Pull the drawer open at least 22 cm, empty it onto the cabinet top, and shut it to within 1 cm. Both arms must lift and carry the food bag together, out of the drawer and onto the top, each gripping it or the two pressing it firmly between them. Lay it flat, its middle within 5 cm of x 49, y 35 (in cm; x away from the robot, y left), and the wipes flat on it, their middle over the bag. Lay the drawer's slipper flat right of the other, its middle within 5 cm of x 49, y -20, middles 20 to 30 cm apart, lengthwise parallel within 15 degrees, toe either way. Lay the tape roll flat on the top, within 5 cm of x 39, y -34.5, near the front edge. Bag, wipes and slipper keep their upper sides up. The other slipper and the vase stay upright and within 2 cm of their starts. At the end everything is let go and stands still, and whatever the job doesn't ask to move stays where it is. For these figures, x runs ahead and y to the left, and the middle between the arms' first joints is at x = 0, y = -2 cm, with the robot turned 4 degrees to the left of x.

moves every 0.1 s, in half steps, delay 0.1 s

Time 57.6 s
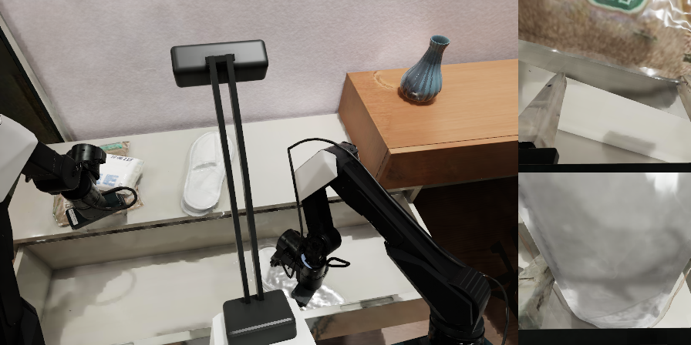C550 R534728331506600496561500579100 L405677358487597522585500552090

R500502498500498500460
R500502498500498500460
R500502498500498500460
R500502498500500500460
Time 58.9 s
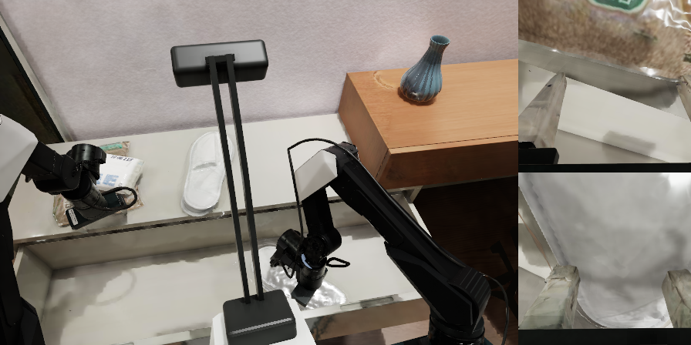C550 R534729331505600496560500580061 L405677358487597522585500552090

R499456506 L526486448498508498487
R498432510 L544478421495516495487
R494396511 L560472391489524494467
R495372507 L569468377487530493474
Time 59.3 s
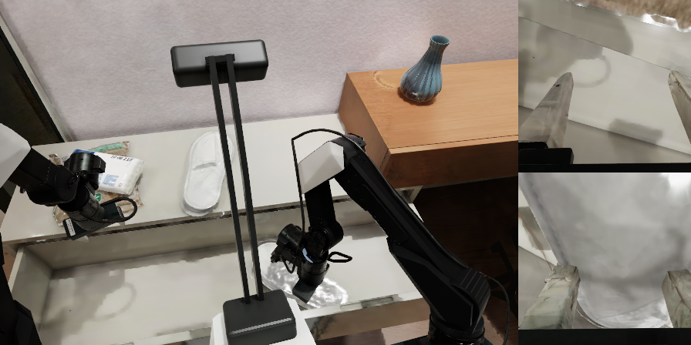C550 R534721331506600495560500580061 L409674348488597521588501547073

R493358505 L572468369487534493460
R493358505 L572468369487534493473
R495358505 L575472376487530491464
R495358505 L578476381485528491477
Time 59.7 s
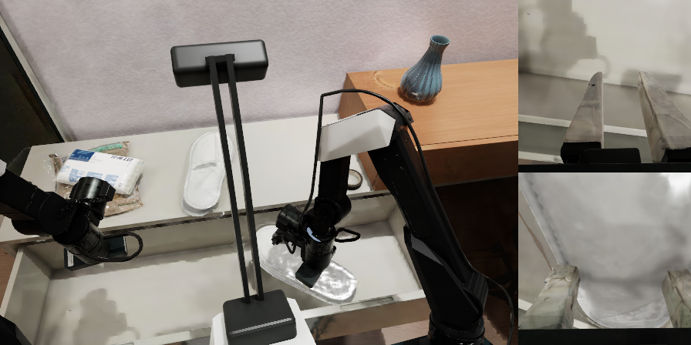C550 R535696331507600495560500580061 L421668325493598516596502530024

R489362514 L581486387483524493483
R490368520503502505490 L586494394481520492500
R490396551503520505490 L590502405479516492500
R490424575503534505490 L591508410479516494500
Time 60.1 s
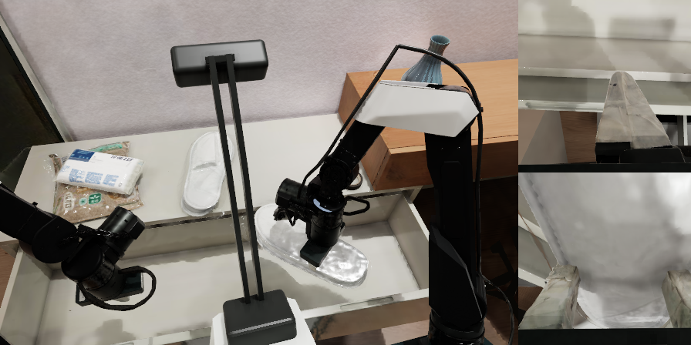C550 R535672333507600495562500579061 L436666305499600507598499522000

R491458608504552503490 L590510413480514496500
R496478626504562503490 L588510415480512498500
R496490636504564501490 L572520430482510499500
R497494632502562500490 L558530444486510497500
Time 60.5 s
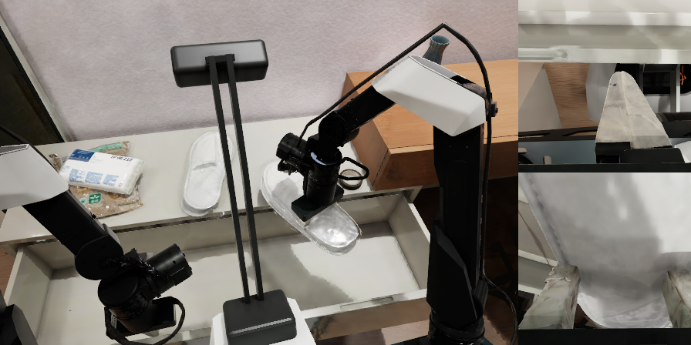C550 R532664353503600494585500553061 L452668290502600495598499519000

R490500628502556500490 L531546467492506498500
R484504625502550498490 L510558481496504501500
R477510620502542500490 L494554489
R474514615502536500490 L492542488495502503500
